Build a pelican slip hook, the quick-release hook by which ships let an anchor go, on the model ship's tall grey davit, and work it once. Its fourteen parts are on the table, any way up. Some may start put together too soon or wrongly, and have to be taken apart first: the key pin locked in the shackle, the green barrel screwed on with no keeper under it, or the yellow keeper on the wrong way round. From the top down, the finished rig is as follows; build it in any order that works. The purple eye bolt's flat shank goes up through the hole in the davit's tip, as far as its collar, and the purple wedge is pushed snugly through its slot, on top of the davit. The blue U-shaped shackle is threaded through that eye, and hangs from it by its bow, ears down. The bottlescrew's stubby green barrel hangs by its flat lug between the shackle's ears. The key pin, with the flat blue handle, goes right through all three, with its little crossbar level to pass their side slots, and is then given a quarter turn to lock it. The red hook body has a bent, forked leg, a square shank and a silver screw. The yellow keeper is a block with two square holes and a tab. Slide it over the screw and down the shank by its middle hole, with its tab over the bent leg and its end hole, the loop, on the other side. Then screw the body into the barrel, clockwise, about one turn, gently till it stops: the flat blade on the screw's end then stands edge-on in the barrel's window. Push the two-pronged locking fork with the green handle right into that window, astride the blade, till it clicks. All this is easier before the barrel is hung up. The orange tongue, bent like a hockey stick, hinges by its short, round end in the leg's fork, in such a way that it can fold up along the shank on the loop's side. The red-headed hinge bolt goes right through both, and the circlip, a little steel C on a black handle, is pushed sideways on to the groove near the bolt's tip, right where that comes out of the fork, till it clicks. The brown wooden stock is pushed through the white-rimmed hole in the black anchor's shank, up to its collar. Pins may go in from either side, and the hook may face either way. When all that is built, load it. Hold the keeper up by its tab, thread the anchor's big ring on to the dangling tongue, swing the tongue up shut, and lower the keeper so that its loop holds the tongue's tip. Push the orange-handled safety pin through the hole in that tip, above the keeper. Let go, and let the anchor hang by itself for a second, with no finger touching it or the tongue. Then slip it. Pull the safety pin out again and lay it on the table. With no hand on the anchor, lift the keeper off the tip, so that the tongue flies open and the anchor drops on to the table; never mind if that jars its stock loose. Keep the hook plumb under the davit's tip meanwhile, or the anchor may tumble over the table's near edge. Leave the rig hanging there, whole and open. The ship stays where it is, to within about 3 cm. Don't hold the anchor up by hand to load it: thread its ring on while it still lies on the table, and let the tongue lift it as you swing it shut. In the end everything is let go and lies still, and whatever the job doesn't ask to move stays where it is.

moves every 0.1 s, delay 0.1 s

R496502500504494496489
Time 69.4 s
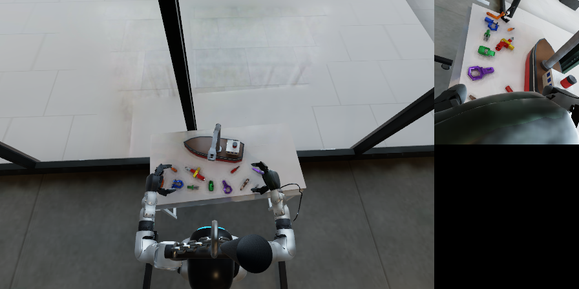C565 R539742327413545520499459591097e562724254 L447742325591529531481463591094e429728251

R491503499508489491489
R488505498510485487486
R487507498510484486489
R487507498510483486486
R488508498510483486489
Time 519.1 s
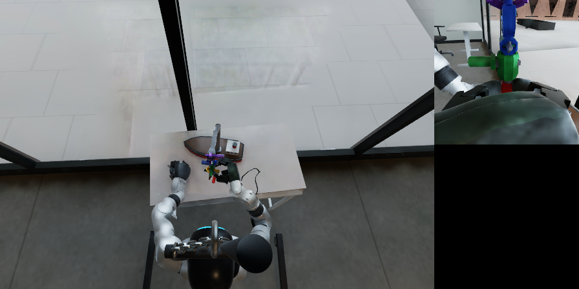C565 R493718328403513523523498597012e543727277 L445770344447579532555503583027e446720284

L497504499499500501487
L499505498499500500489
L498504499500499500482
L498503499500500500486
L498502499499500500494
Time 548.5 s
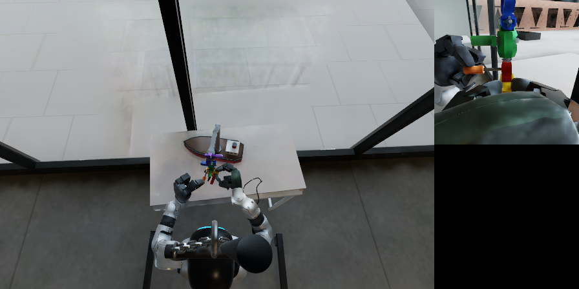C565 R497723325406503533533502594010e545733267 L482720314589494544497400494010e442735257

L499502499
L499502500
L499502500
L498503500
L499502500
hold
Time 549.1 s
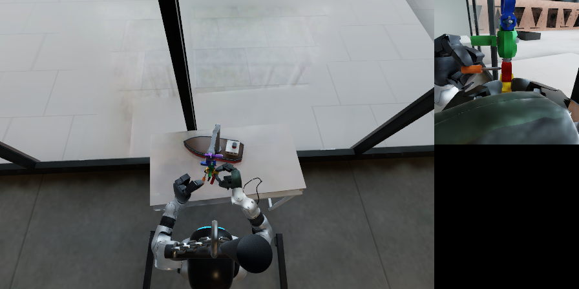C565 R497723325406503533533502594010e545733267 L482720314589495544497400494010e441735255

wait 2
L494504490500499505495
L489507480500498510495
L488508483501497516495
L491509492501497519495
L492512500501496522495
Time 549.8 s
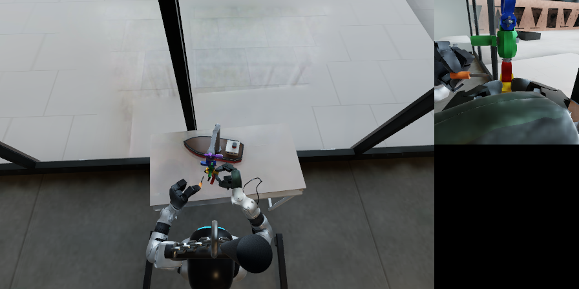C565 R497723325406503533533502594010e545733267 L478724309588510547513401496010e437734250

L492515502500496523495
L492516504500495523495
L491517506500495523495
L491517507500495523495
L491518507500495523495
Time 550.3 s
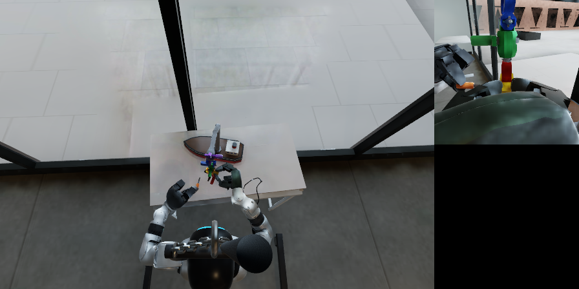C565 R497723325406503533533502594010e545733267 L474732311576539552546411499010e432731249

L492517508501495523495
L492517509501495523495
L491518509501495523495
L492518509500495523495
L492519509500495524495
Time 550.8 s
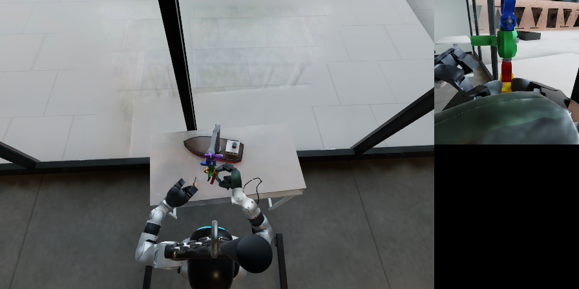C565 R497723325406503533533502594010e545733267 L471740314555562556573432504010e430729250

L493518510500495524495
L492519511501495523495
L492519511501496523495
L492520511501495524495
L491522511500495524495
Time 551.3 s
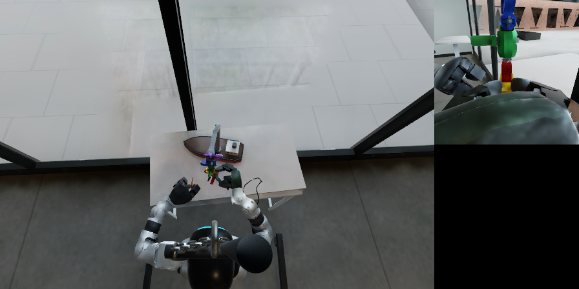C565 R497723325406503533533502594010e545733267 L468748317531575558590457508010e429728252

L491524511500495524495
L491525512500495523495e498495514
L492528511500495522495e499495515
L492527510500495519495
L494526507500496515495
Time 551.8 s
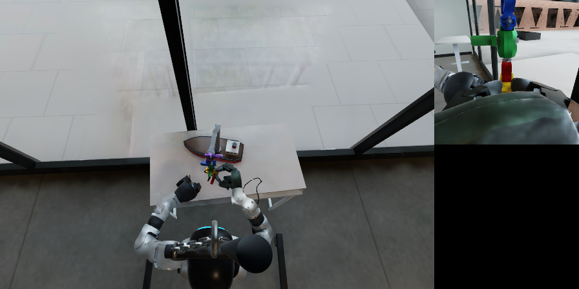C565 R497723325406503533533502594010e545733267 L465758322500581559598489514010e429727257

L495515505501498510495
L496511504501499506495e499496509
L498510503501499503495e498495509
L499511503
L499510502
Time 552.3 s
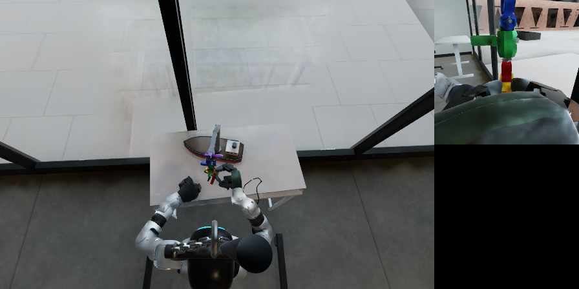C565 R497723325406503533533502594010e545733267 L464767323489581558599501517010e430727260

L499507503
L499506503
L499506503e499496509
L499506503e498494511
L500505501
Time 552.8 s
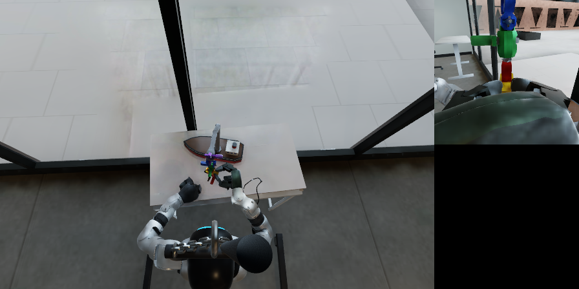C565 R497723325406503533533502594010e545733267 L464770323489580559599501517010e431727261

L499502501
L498499503
L499498503
L498498503
L499498503
L499498503
L499498502
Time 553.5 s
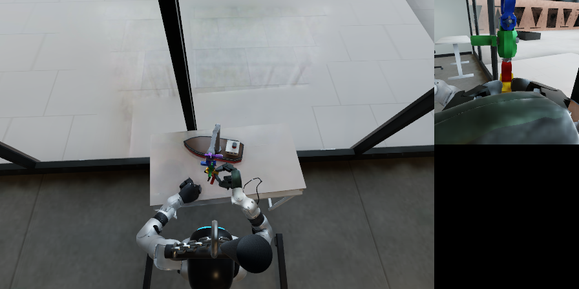C565 R497723325406503533533502594010e545733267 L464771323489580558599501517010e431727263

L499499501
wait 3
L500499501501500500514
L500499501501500500511
L500500500500500500506
hold
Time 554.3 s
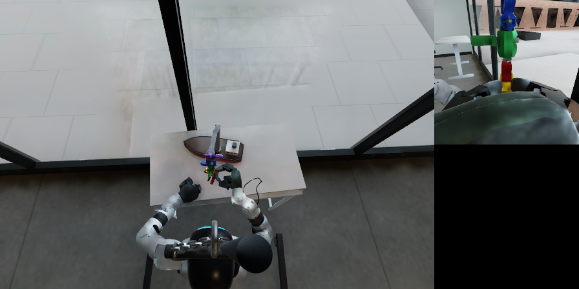C565 R497723325406503533533502594010e545733267 L464771323489580559598501517011e431726263

hold
hold
L500498500500500500515
L500496500500500500515
L500496500500500500513
L501498500500500500509
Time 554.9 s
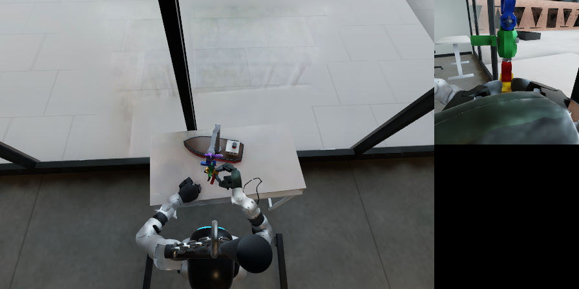C565 R497723325406503533533502594010e545733267 L464770323489580559599501517017e431726263

L501499500500500500507
L500500500500500500506
L500500500500500500505
L501500500500500500505
L501488497500500500505
L501477495500500500505
L499463489500501499505
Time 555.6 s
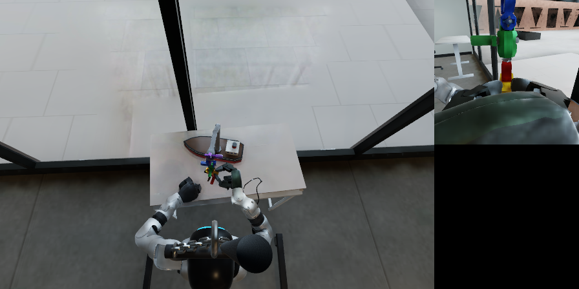C565 R497723325406503533533502594010e545733267 L463766323488579560598502517020e428723262

L492459485499500499505
L483458481
L482459480500500497500
L476463480500500497500
L472463481500500497500e482450482
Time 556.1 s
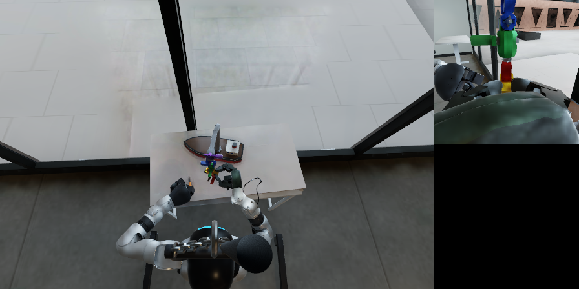C565 R497723325406503533533502594010e545733267 L454750315486580559598504517021e418711256

L485474490501500496500e490466491
L494486497501499497500
L502498500501499497500
hold
L498501499
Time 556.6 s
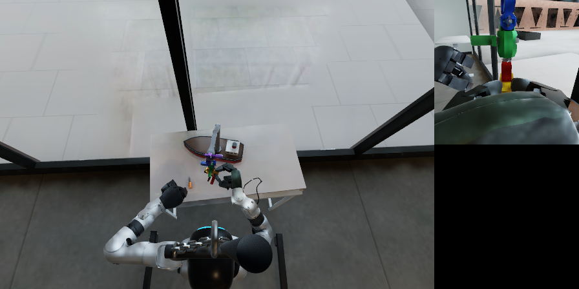C565 R497723325406503533533502594010e545733267 L450743313489579560598501518021e414701253

L498501499
L498501499
hold
hold
hold
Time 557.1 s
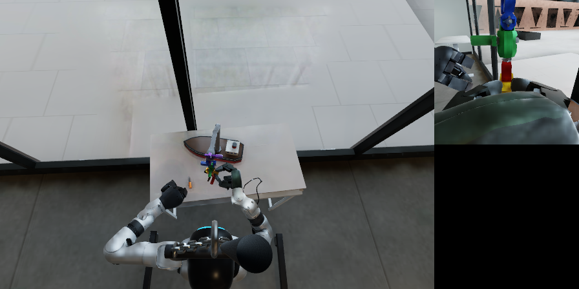C565 R497723325406503533533502594010e545733268 L450743312489580559598501518021e414701252

hold
R500496502
R499493503
R499489503
R499486502
R499483501
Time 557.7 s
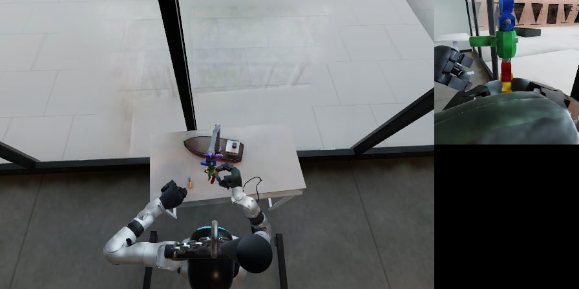C565 R497723325406506533533503594010e544732269 L450743312488580559598501518021e414701252

R499481501503499502495
R498481501503499502495
R498481501502500502495
R498485500
R499489500502499502495
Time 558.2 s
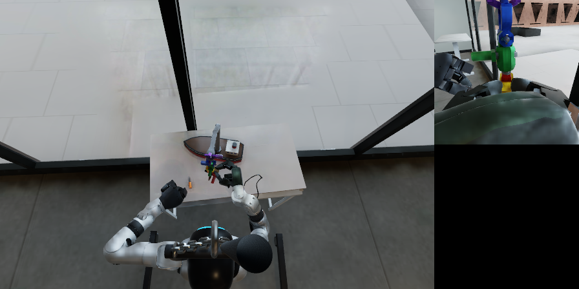C565 R497718325406506533533503594010e542731272 L450743312488580559598501518021e414701252

R499493500502499502495
R498493500503499502495
R498493500503500502495
R498493501503500502495
R498495500
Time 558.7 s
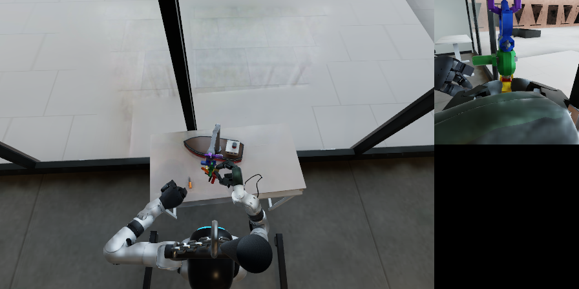C565 R497717325406504533533503594010e541731273 L450743312488580559598501518021e414701252

R498496500
R499498500
hold
hold
hold
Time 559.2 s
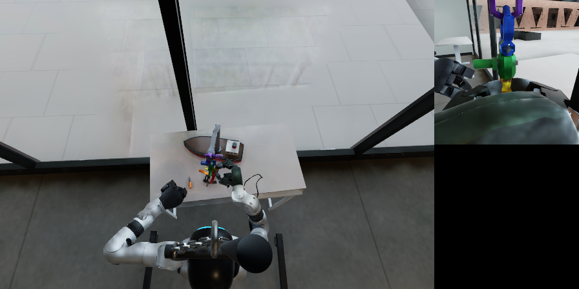C565 R496716325405503532532502595010e541731273 L450743312488580559598501518021e414701252

hold
hold
hold
hold
hold
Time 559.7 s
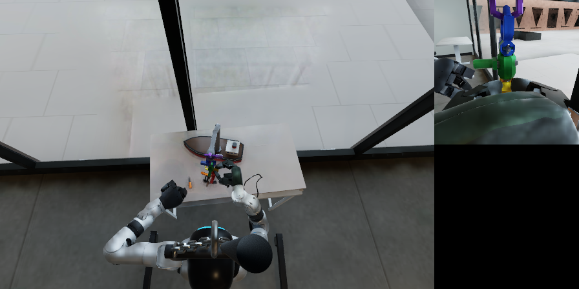C565 R496716325405503532532502595010e541731273 L450743312488580559598501518021e414701252

hold
hold
hold
hold
hold
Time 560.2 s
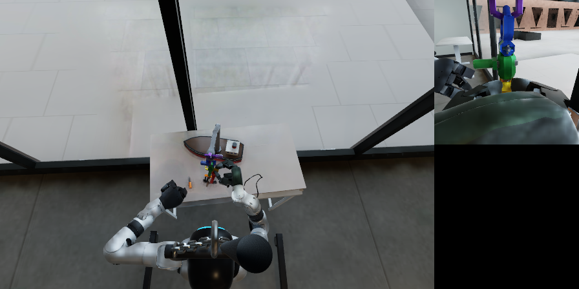C565 R496716325405503532533502595010e541731273 L450743312488580559598501518021e414701252

hold
hold
hold
hold
hold
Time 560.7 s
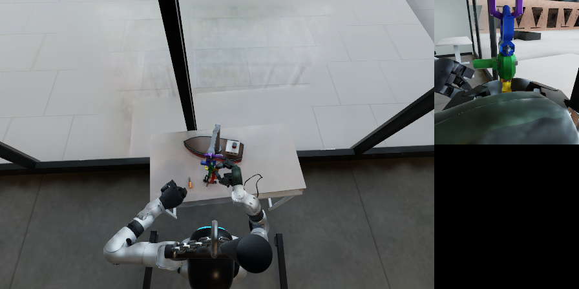C565 R497716325405503532533502595010e541731273 L450743312488580559598501518021e414701252

hold
hold
hold
hold
hold
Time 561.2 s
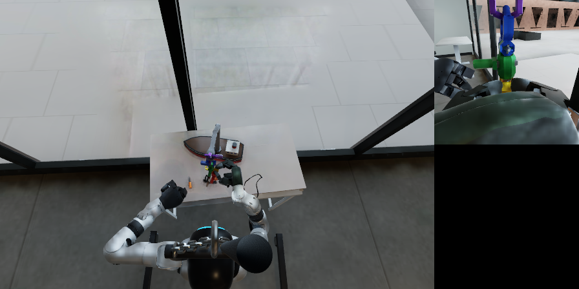C565 R497716325405503532533502595010e541731273 L450743312488580559598501518021e414701252

hold
hold
hold
hold
hold
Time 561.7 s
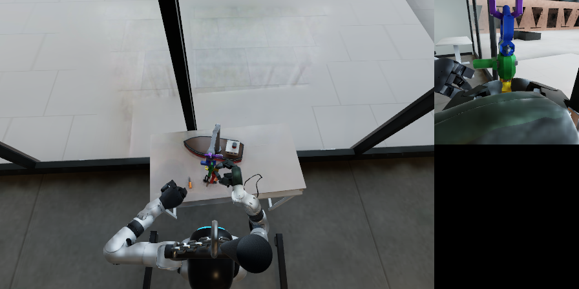C565 R497716325405503532533502595010e541731273 L450743312488580559598501518021e414701252

hold
hold
hold
hold
hold
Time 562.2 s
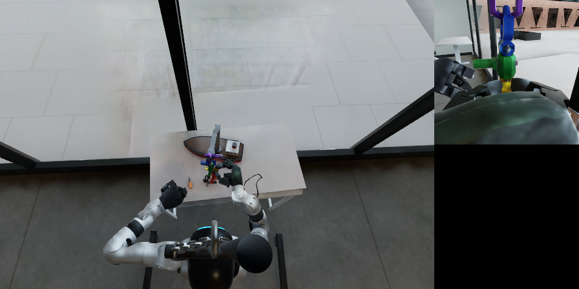C565 R497716325405503532533502595010e542731273 L450743312488580559598501518021e414701252

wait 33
R500505500
R500510500
R500512500
R500508501
R500506501
R500507501
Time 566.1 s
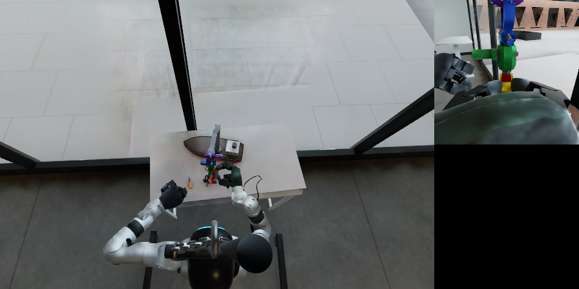C565 R496719325405503532532502595010e543732270 L450743312488580559598501518021e414701252

R501509501
R500509501
R501508500
R500505500
R501502500
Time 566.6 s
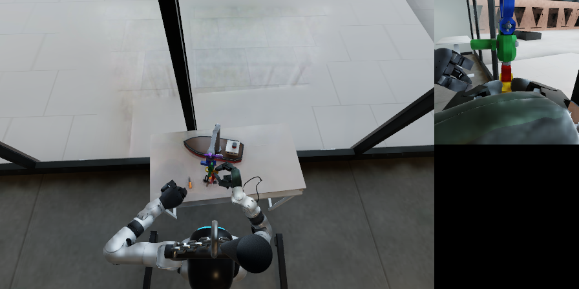C565 R496723325405503532532502595010e544732269 L450743312488580559598501518021e414701252

hold
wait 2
R501500501500500500522
R501500501500500500522
R501500501500500500515
R500500501500501500510
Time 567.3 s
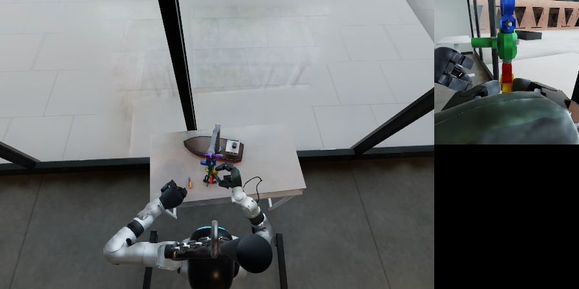C565 R496723325405503532532502595016e544732268 L450743312488580559598501518021e414701252

R500500501500501500508
R500500500500500500506
R500500500500500500505
R500500500500500500505
R500500500500500500505
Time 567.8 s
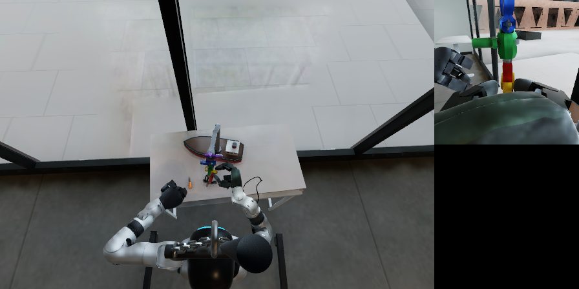C565 R497723325405503532532502595021e546732267 L450743312488580559598501518021e414701252

R500500500500500500505
R500500500500500500505
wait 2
R514500495
R528499490
R523497491
R522495491
R529497491
R527498492
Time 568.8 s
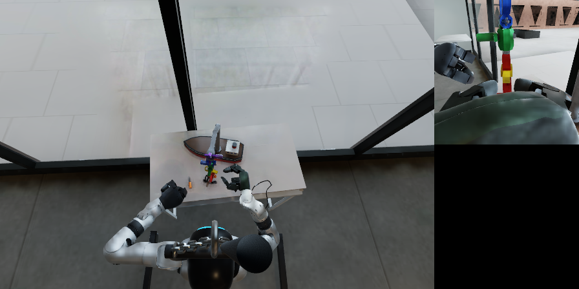C565 R507724322406505533534502594021e551731262 L450743312488580559598501518021e414701252

R525495493
R525496493
R528497493
R517496496
R515497497
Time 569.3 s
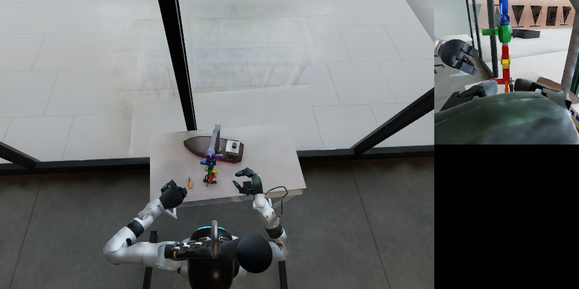C565 R518724319406504533533502594021e559728252 L450743312488580559598501518021e414701252

R515498497
R516499497
R513499498
R512499498
R511499498
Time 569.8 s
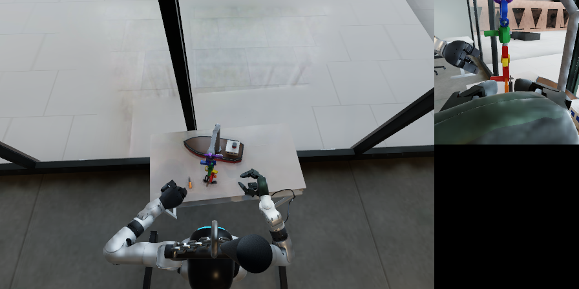C565 R524724317405502533533503594021e561726248 L450743312488580559598501518021e414701252

R511499498
R511500499
R510500499
R507500499
R504499500
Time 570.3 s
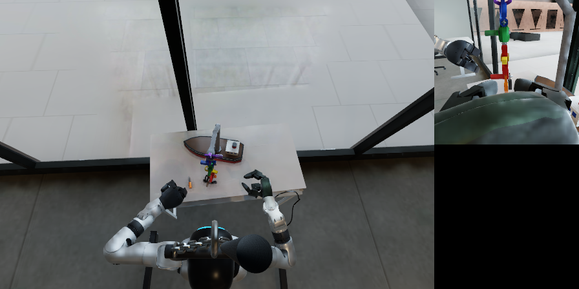C565 R527724317406501533533502594021e562725246 L450743312488580559598501518021e414701252

R503499500
R503500500
R503500500
hold
hold
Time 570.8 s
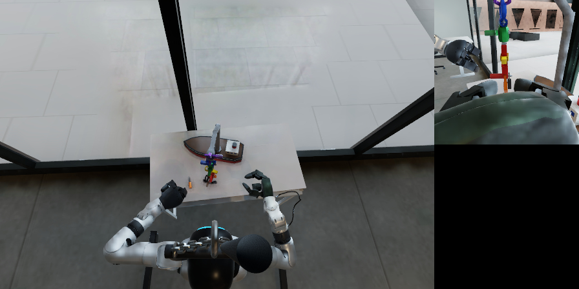C565 R528724317406502533533502594021e562724245 L450743312488580559598501518021e414701252

hold
hold
hold
hold
hold
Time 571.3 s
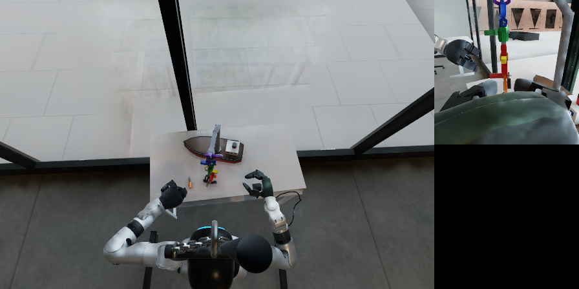C565 R528724317406502533533502594021e562724245 L450743312488580559598501518021e414701252

hold
hold
hold
hold
hold
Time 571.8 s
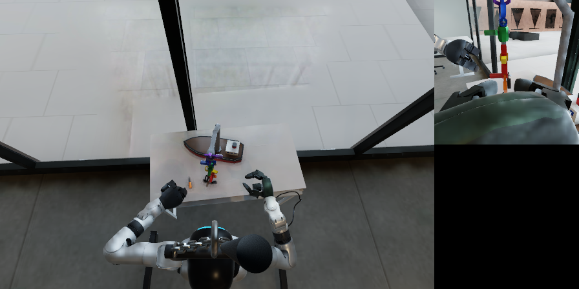C565 R528724317406502533533502594021e562724245 L450743312488580559598501518021e414701252

hold
hold
hold
hold
hold
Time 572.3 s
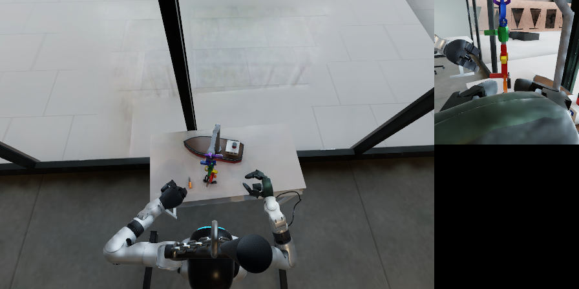C565 R528724317406502533533502594021e562724245 L450743312488580559598501518021e414701252

done
